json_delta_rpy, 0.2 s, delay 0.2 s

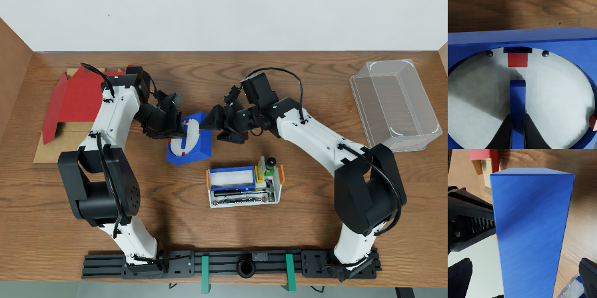R 353 98 152, -3 84 -55, -1 -55 -84, 84. L 354 186 129, -4 -53 -85, -4 -85 53, 10. Camera 32 53 820, 37 2 -93, 0 -100 -2

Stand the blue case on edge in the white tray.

{"right": {"position": {"x": -0.7, "y": 3.6, "z": -2.3}, "rotation": {"roll": -0.3, "pitch": 0.4, "yaw": 0.1}}, "left": {"grip": 0.00}}
